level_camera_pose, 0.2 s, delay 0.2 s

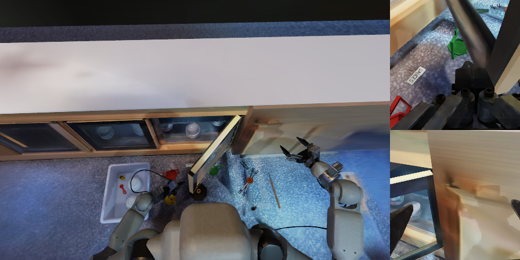R 466 816 404, -42 26 87, 90 -3 44, 101. L -62 1228 306, 70 52 50, 58 0 -81, 0. Camera 1508, 1 87 50, 100 -1 0
R617704351458526587590497544101 L484807326570552550558500419000

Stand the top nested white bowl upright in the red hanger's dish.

L466821341568564536545501411000
